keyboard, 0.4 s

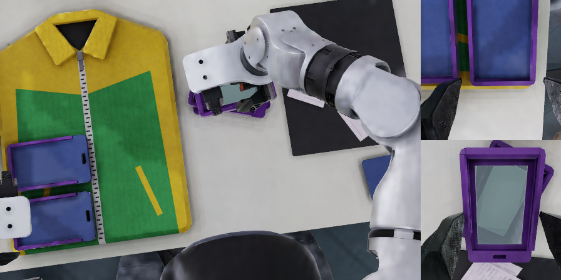R 33 935 223, -25 97 -6, -25 -1 97, 66. L -259 930 30, 35 94 5, 13 0 -99, 72. Camera 987, 0 99 15, 100 0 0

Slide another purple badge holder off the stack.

R> d11 f6 s84 e4 l1 x15 L> d69 r7 w25 e3 z8
